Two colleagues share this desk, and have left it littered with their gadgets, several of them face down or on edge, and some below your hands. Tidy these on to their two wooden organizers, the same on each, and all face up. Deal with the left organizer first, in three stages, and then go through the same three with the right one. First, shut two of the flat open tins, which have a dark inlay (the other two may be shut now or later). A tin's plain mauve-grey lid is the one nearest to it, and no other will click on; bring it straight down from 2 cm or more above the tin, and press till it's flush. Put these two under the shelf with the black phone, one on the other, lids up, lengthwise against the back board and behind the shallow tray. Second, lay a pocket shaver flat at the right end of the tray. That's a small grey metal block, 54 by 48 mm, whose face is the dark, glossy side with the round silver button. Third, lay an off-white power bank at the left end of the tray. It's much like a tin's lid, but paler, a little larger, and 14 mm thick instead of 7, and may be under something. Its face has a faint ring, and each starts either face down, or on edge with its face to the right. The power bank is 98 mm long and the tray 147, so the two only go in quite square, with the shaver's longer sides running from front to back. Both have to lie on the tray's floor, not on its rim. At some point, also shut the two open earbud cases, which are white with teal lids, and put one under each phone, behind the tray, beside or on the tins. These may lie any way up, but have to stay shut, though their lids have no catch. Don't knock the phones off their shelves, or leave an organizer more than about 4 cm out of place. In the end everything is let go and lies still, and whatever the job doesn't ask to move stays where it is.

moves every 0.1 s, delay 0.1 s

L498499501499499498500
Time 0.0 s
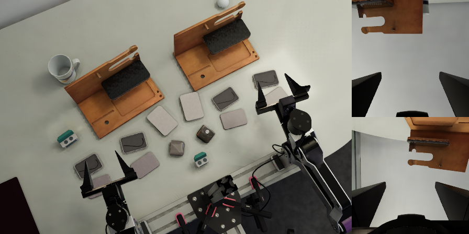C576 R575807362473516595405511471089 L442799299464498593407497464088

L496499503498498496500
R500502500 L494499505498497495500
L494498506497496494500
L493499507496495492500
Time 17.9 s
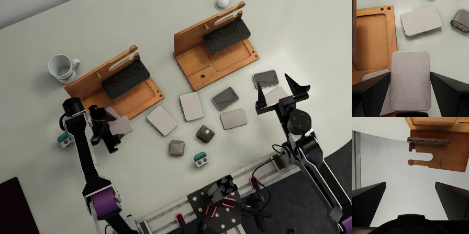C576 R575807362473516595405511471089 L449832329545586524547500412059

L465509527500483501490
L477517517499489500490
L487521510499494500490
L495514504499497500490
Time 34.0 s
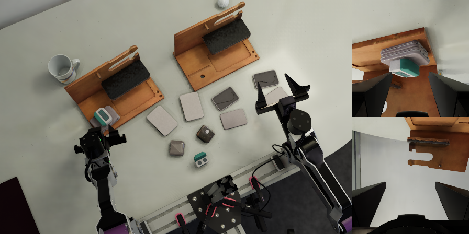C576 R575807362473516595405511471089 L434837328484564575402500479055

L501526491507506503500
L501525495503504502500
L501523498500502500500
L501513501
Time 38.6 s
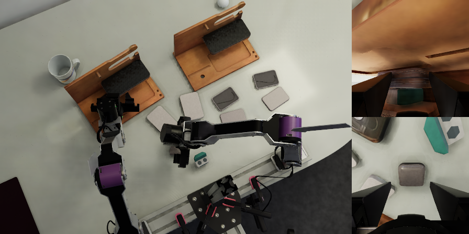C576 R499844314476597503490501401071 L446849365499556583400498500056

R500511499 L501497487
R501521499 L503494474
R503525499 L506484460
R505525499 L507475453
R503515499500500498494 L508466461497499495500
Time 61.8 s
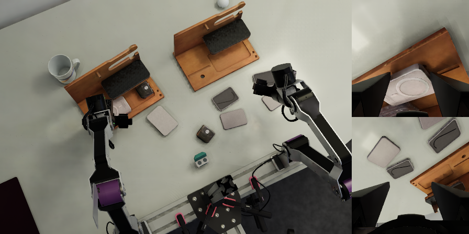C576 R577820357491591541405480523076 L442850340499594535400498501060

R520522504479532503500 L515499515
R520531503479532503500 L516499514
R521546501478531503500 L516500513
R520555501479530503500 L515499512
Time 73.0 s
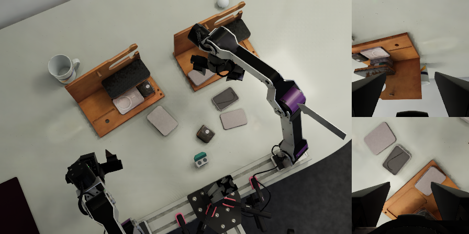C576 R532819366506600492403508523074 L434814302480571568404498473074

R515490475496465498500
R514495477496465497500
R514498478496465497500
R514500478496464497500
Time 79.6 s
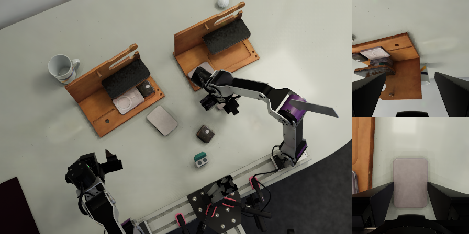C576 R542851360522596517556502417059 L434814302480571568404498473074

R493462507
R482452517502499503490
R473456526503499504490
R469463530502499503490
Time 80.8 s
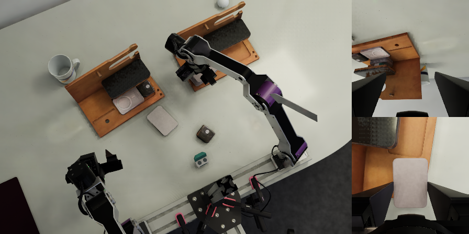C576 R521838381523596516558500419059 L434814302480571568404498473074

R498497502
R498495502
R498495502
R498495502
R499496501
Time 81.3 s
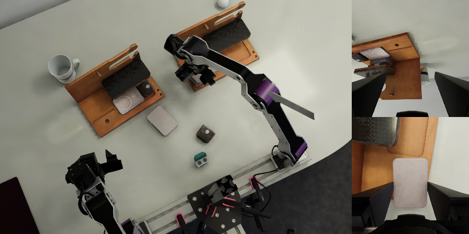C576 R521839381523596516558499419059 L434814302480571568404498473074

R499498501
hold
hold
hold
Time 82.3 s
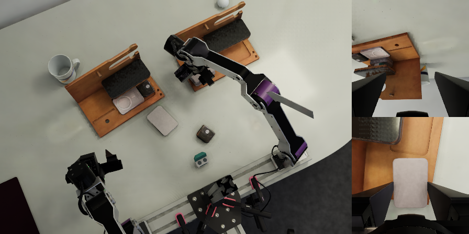C576 R520842382521596518559502419059 L434814302480571568404498473074

R502506499499499499512
R502504499499500499509
R502503499
R502490498
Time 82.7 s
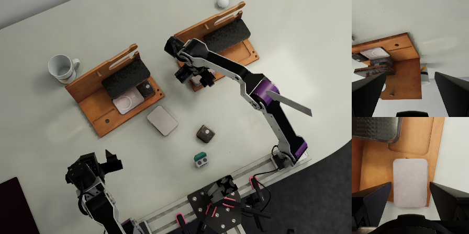C576 R520844382521596518559502419069 L434814302480571568404498473074

R501476497
R500471487497508500500
R498471476496515502500
R497474457492523503492
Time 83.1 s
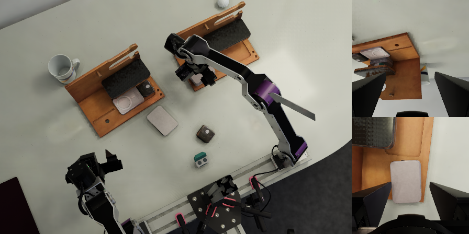C576 R522837380524596513553498415069 L434814302480571568404498473074

R496476441489529502492
R497481435489532499494
R498487435489533496500
R500495434489532492500
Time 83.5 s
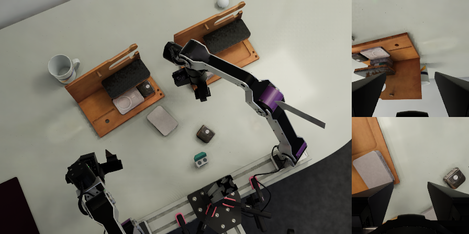C576 R521829359522597490511488401062 L434814302480571568404498473074

R501499435489532489500
R502500436489531485500
R503499437490530483500
R502503438491529480500
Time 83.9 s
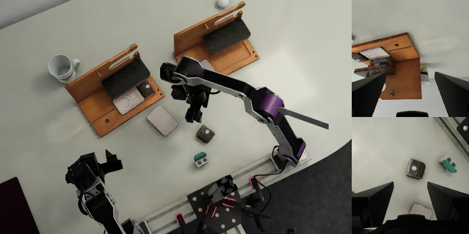C576 R520828335525590465460477411061 L434814302480571568404498473074

R503507439492528479500
R503513442494527477500
R503517444494525476500
R503516454495519480500
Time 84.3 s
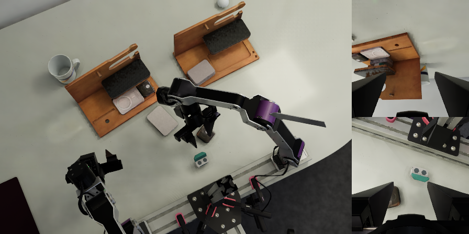C576 R520830312529578445422487439061 L434814302480571568404498473074

R504514464496514483500
R503508480498508491500
R502504491499502496500
R501502497
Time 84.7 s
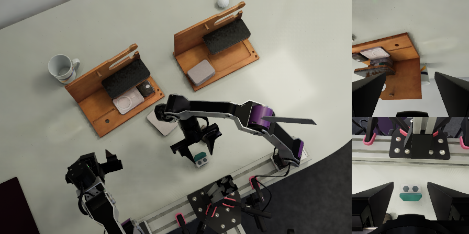C576 R521834301532571437412499453061 L434814302480571568404498473074

R501501498
R501501497
R501500498
R501500498
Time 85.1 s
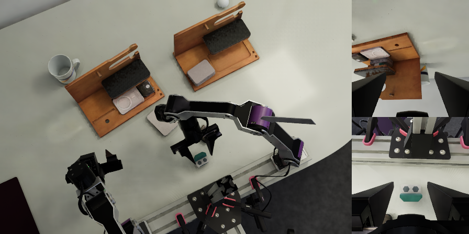C576 R521834301533571437412499453061 L434814302480571568404498473074

hold
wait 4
R501511499
R501522499
R501531500499499500500
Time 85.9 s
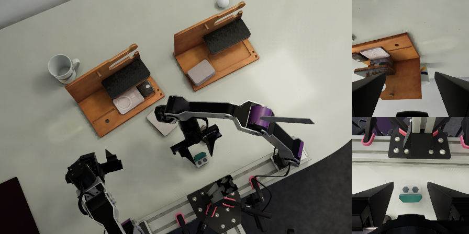C576 R521836300533570437411500454061 L434814302480571568404498473074

R502534500
R501530500
R501524501
R500513501500499500494
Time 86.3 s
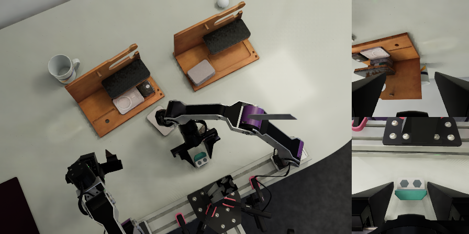C576 R521848300533570436411500454061 L434814302480571568404498473074

R500505501500499501494
R500502501500499501460
R500501501500499501460
R500501501500499501460
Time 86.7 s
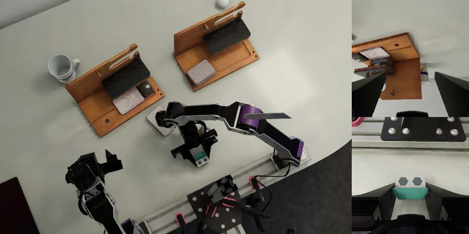C576 R521850300534569436411501454044 L434814302480571568404498473074

R500501501500499501460
R499488501500500501460
R499474501
R500466510506503500490
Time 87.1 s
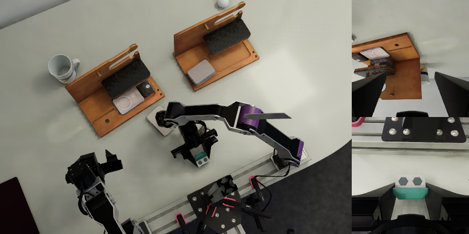C576 R522848300535569436412501453044 L434814302480571568404498473074

R497465520512506501490
R497464537521511500490
R498463550527515499490
R497467557530517500490
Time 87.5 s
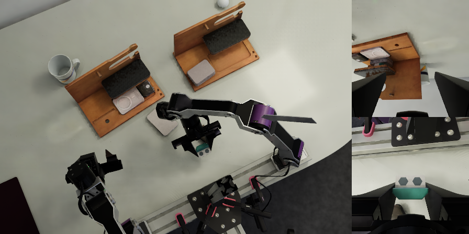C576 R522837309532580449408513463044 L434814302480571568404498473074

R497472558531518500490
R499481558532518500490
R500487557531517499490
R499491557531517499490
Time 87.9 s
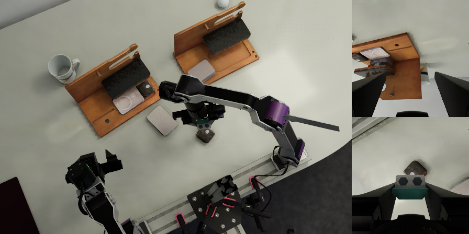C576 R522828331526595481403525495044 L434814302480571568404498473074

R498493558531517499490
R499495557531517499490
R499497558532518498490
R500504557531518497490
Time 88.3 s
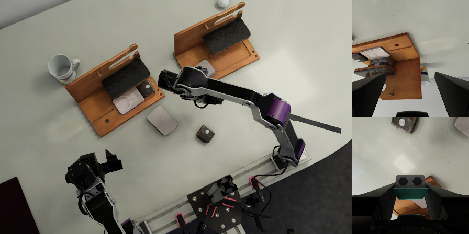C576 R522825354528594519407522529044 L434814302480571568404498473074

R500509557530517498490
R501513551527516498490
R502515547525515497490
R501519532516510498490
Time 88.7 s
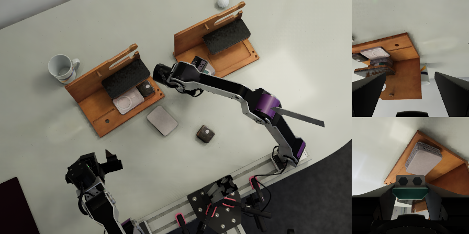C576 R522828375538579548417506556044 L434814302480571568404498473074

R500524519509506499490
R500515509504503499490
R501505504
R501499502
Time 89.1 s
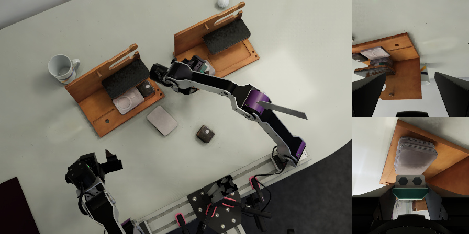C576 R522835381543572553422501562044 L434814302480571568404498473074

R501497502
R501497502
R501497502
R500498502
R500498502
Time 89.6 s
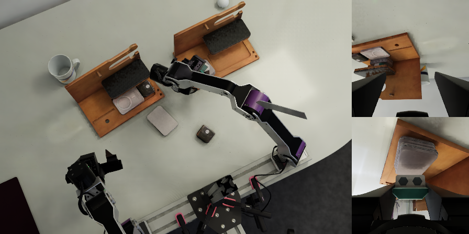C576 R522835381544572554422501562044 L434814302480571568404498473074

hold
hold
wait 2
R499508501
R498517501
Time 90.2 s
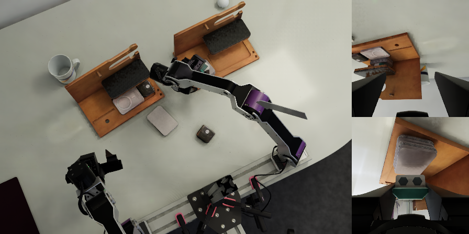C576 R522835382543572554422500563044 L434814302480571568404498473074

R498520501
R500519499
R502512499500500499514
R502507499500500499512
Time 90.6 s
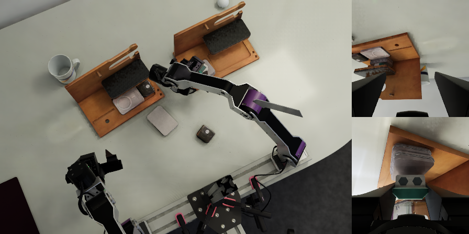C576 R521840382543572554422499563045 L434814302480571568404498473074

R501505499499500499510
R501504499
R501488499
R501473499
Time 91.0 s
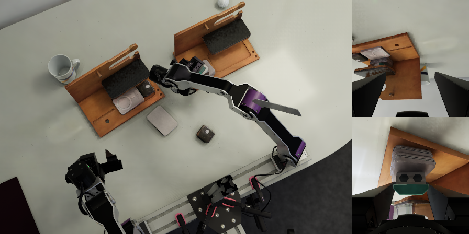C576 R522840382544572554422500563054 L434814302480571568404498473074

R499457501494490500507
R497447502489481501507
R500449503486474502511
R501456503483470501508
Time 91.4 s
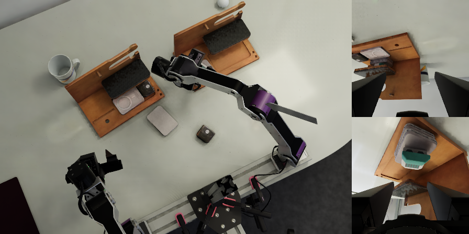C576 R522825382536577553412510546062 L434814302480571568404498473074

R502472502482470501500
R502485502481470501500
R503496503481469500500
R504501503481469499500
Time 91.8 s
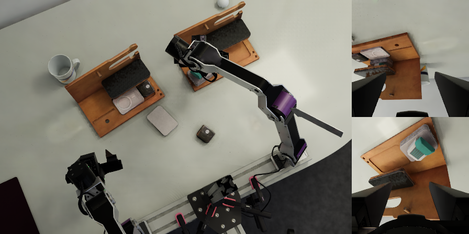C576 R522815383514590542401517497068 L434814302480571568404498473074

R503508503481469499500
R502513503481469499500
R503525502481469498500
R504533502480470497500
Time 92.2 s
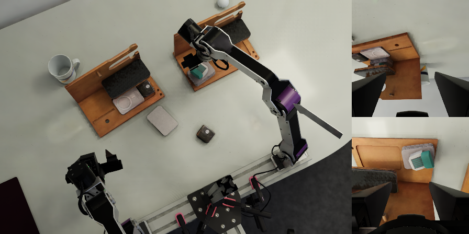C576 R522818384501598521415512448068 L434814302480571568404498473074

R504535502483476497500
R502533502486481498500
R501520500492490499500
R500509499497498499500
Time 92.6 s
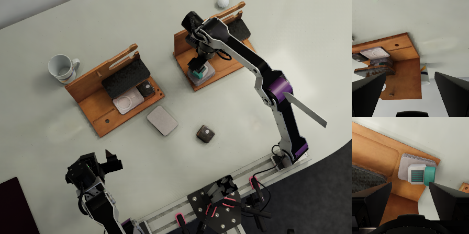C576 R523829385501600501436502423068 L434814302480571568404498473074

R499503499
hold
hold
R499500498
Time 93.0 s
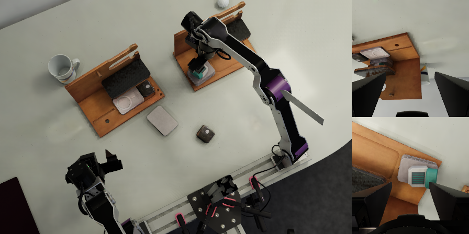C576 R523831385502600500437501423068 L434814302480571568404498473074

hold
hold
hold
R497508497
R496515494500501500500
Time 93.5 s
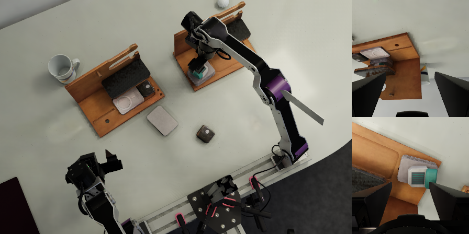C576 R523831385501600500437501423068 L434814302480571568404498473074

R495515492
R495511491
R495510494
R497511495
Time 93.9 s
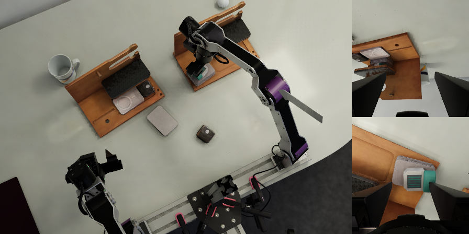C576 R522835383501600500436501423068 L434814302480571568404498473074

R498512497
R500512498
R500513500
R501514499
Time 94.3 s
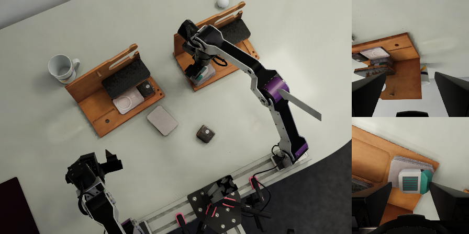C576 R521838383501600500437501423068 L434814302480571568404498473074

R501510499499500500495
R502506499499500500495
R501503500500501500460
R500503500500501500460
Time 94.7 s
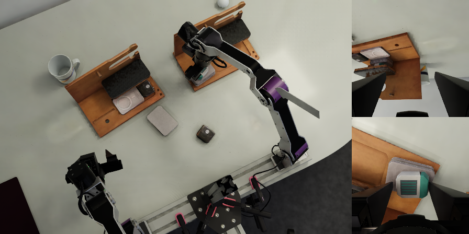C576 R521841382501600499437500423058 L434814302480571568404498473074

R500502501500500500460
R500502501500500500460
R500502500500500500460
R500502500
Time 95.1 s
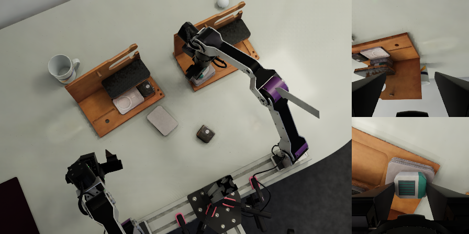C576 R521841382501600499437500423053 L434814302480571568404498473074

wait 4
R500501500500500499514
R500501500500500499514
R500501500500500500512
R500497501
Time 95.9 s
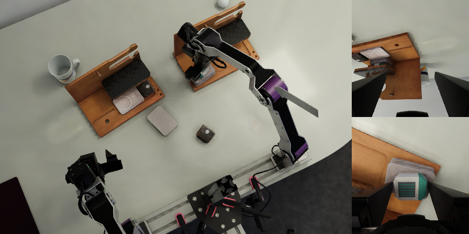C576 R521842382501600499437500423064 L434814302480571568404498473074

R500484501
R500473500
R498470499506504503496
R497474498510508505500
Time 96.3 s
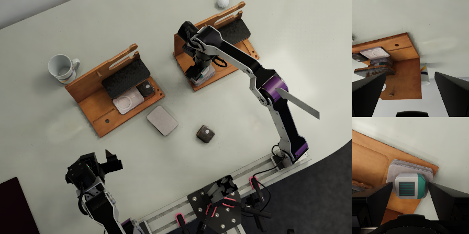C576 R522838382502600499435500424065 L434814302480571568404498473074

R498483492514511507490
R498490488517512508492
R500494484519514509494
R500496483520516510500
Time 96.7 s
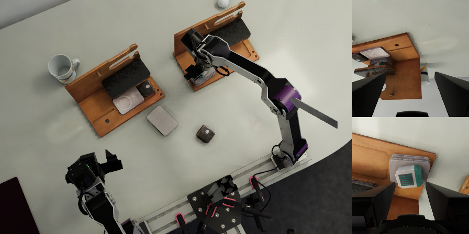C576 R520833380494598520422508438055 L434814302480571568404498473074

R500499481522517511500
R500501480524518511500
R500506477524518511500
R499510477524518511500
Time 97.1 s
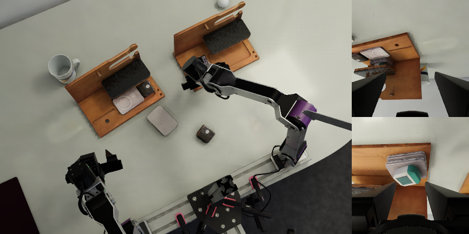C576 R520833376490584553406510466053 L434814302480571568404498473074

R500521478523517510500
R499530479522517510500
R500536487514510504500
R500536494507504500500
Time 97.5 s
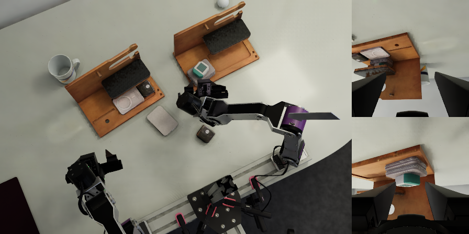C576 R519839369495560580400499494053 L434814302480571568404498473074

R502521500502502500500
R502509500
hold
hold
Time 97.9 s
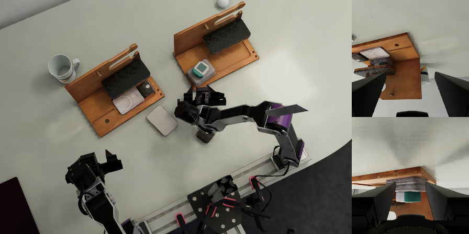C576 R520846368497558582400500496053 L434814302480571568404498473074

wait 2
R499503509
R498508517
R500508522500502499500
R501505523
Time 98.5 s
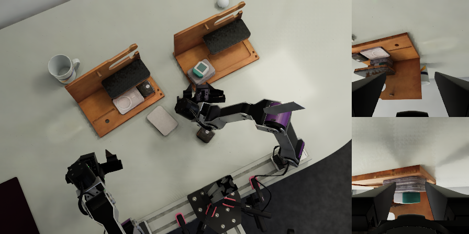C576 R519847372496557582400499496053 L434814302480571568404498473074

R498501525500503500500
R497500528500505501500
R497500529500505500500
R499501529500505500500
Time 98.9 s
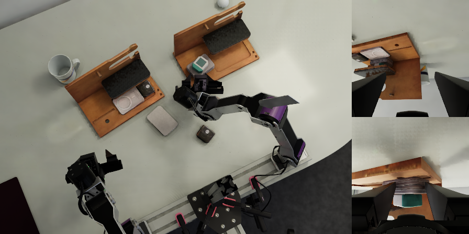C576 R519848381500557582400499501053 L434814302480571568404498473074

R503501529500505500500
R506502529499505499500
R512503528499505499500
R516503526499505499500
